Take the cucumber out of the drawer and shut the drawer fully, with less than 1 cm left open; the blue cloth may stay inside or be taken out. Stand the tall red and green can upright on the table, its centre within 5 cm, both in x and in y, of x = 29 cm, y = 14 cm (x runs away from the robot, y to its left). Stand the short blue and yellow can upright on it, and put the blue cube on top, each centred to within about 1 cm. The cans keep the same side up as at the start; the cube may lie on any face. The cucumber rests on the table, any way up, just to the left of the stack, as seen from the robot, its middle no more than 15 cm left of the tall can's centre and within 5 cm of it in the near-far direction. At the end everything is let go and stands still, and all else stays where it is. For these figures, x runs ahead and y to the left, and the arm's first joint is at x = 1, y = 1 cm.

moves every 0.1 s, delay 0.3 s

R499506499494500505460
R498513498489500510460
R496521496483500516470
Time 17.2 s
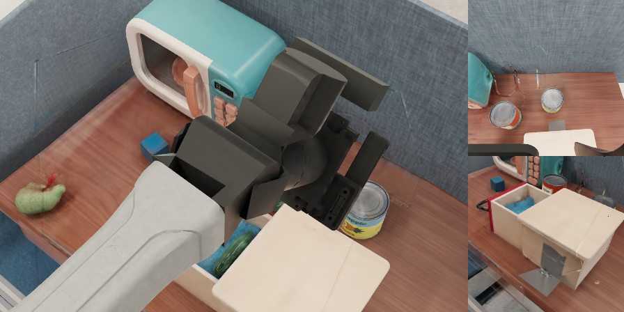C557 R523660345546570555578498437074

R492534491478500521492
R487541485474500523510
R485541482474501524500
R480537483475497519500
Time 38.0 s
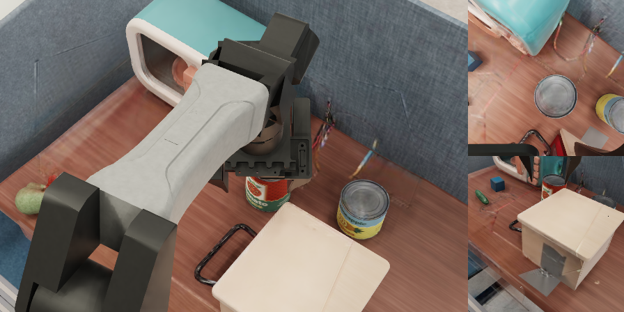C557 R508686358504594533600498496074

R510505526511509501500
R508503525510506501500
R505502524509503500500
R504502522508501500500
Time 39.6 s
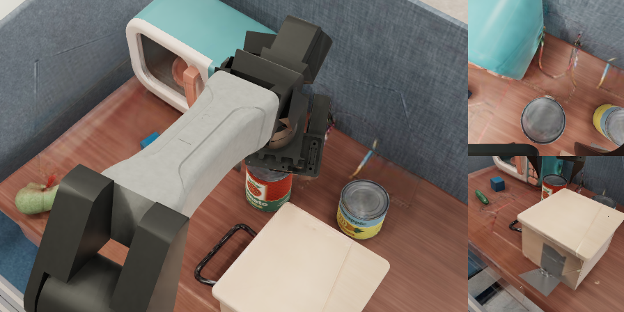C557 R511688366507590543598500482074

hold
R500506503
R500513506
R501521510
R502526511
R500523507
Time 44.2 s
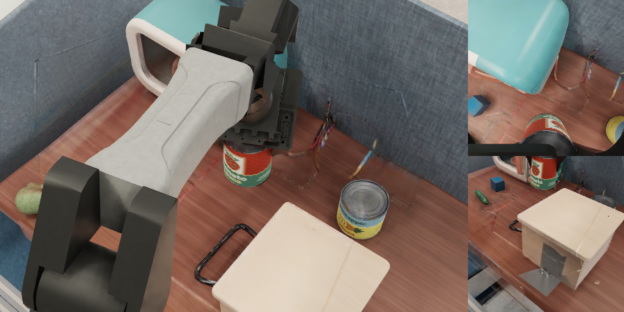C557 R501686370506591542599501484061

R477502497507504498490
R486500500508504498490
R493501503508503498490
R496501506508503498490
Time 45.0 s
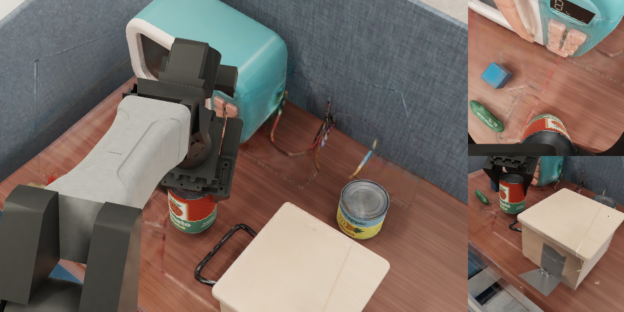C557 R486699362506593537598500482061

R499494506507500499490
R500494506506500499490
R500496506506500499490
R499498505505500499490
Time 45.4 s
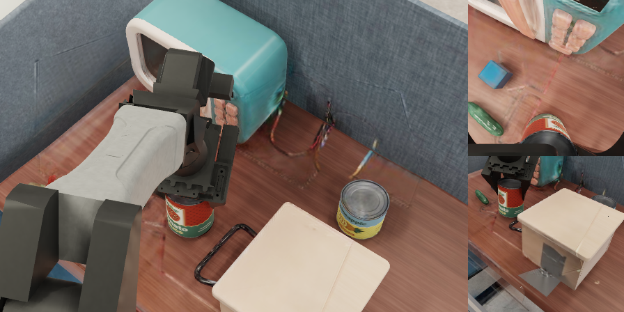C557 R485701362507592538598500481061

R499498503504500500490
R498498501
R498497500
R498497499
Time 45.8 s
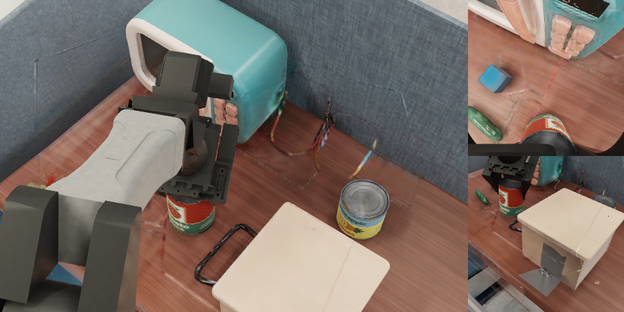C557 R485701364508591541598499481061

R498497499
R498497499
R498497499
R498497499
R498497499
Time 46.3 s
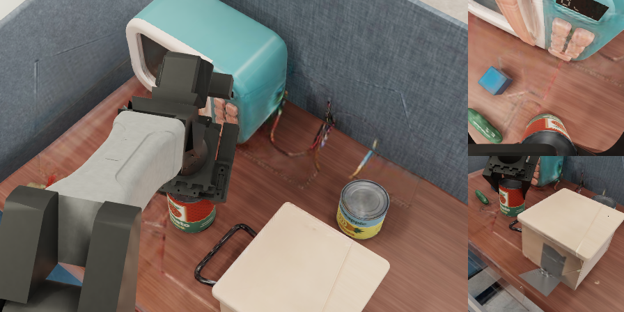C557 R485702364509590542598499481061

R498497499
R499497499
R499497500
R499498500
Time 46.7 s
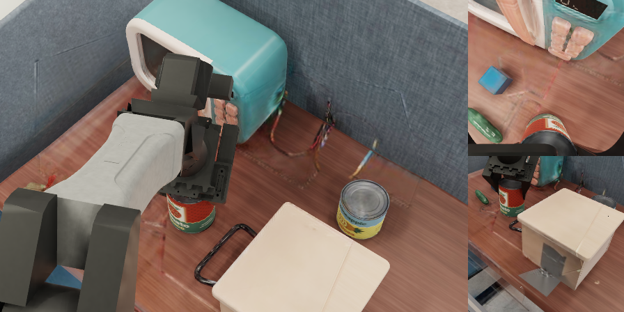C557 R485701364509590542598500481061

R499498500
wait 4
R499500500500500500514
R499500500500500500514
R500500500500500500512
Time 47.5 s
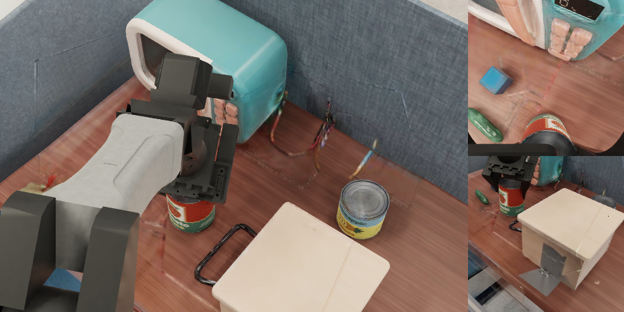C557 R485701364509590543598500481061

hold
hold
hold
hold
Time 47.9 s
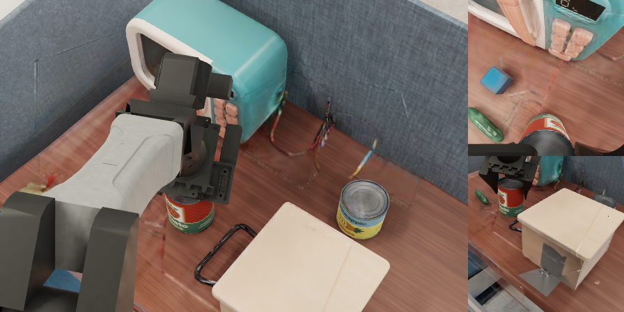C557 R485701364509590543598500481074

R500488500
R500475500
R501461501
R502450505
R513454505502503499500
R523464501500506500500
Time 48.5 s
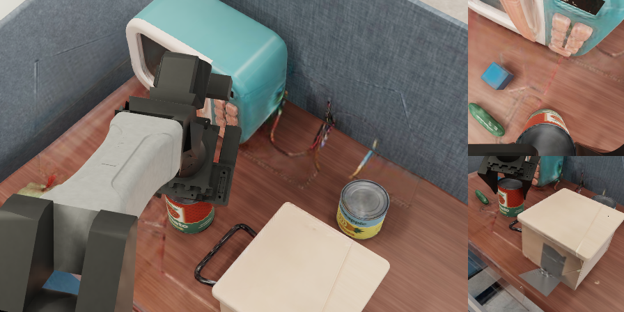C557 R485697363508591541598500481074

R533479498497509500500
R542489496496512500500
R545497497496512501500
R546503498496512501500
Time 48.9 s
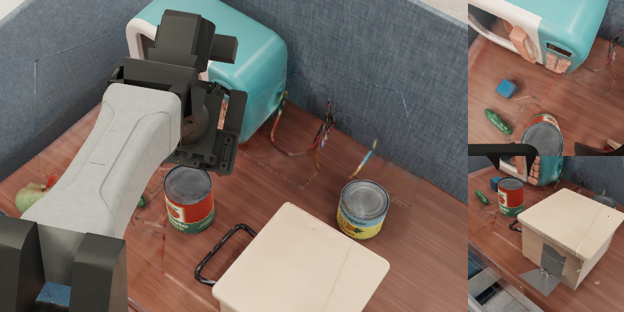C557 R489683366511589545597500477074

R546507498496512501500
R545506498497511501500
R545508498498512500500
R546510497498513500500
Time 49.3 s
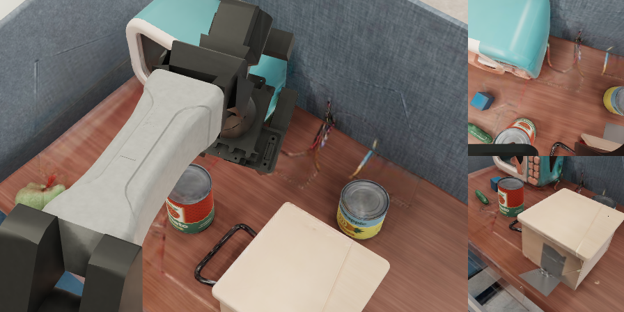C557 R503681364517589542593500462074

R545515495498513500500
R546517495498513500500
R546520495499512500500
R546520498500511499500
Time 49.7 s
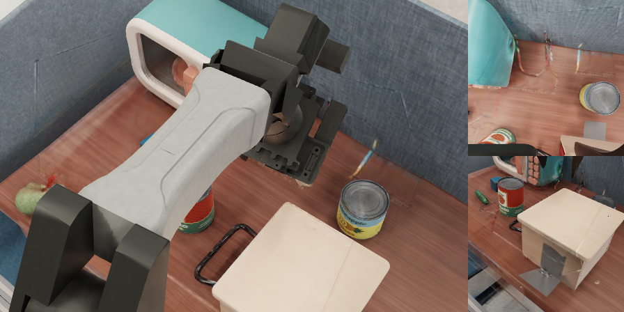C557 R516682362521590538587500450074

R537515502502508498500
R534513505503507497500
R531512506503505496500
R531515505502505497500
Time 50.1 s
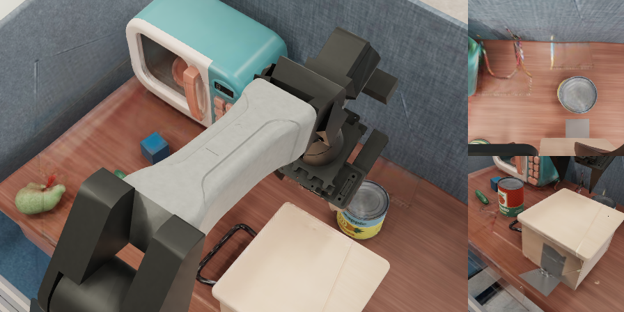C557 R526688357523592532580501440074

R529516504501505497500
R524515504501504498500
R522512505501503497500
R521512505501503497500
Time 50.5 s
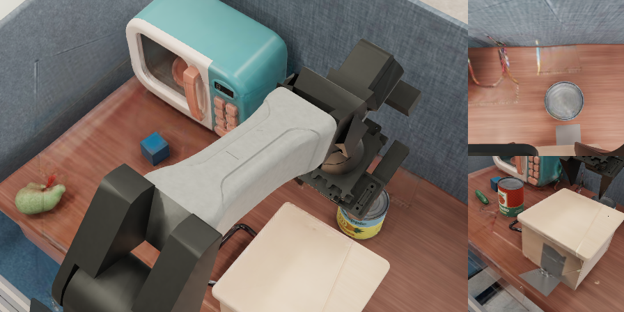C557 R531690356525591532577501437074

R522513504501503498500
R522514503501503498500
R522514502501503498500
R520513503501503498500
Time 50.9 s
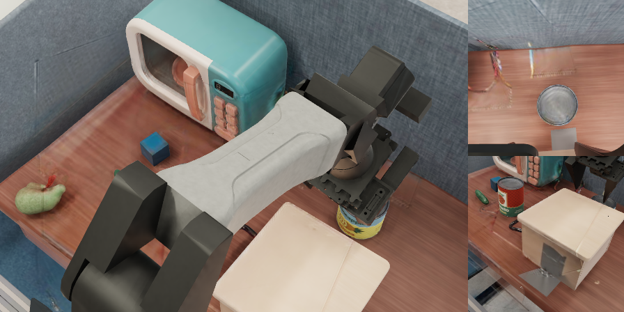C557 R534691356527591532576501435074

R516512504
R514512504
R512512504
R512512504
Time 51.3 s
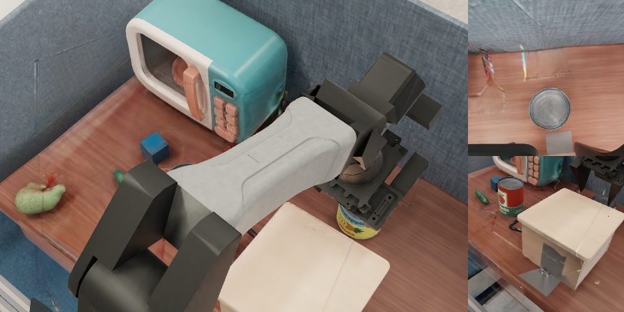C557 R536692355528591532575501434074

R512512504
R512512504
R510510503
R508504502
R505498502
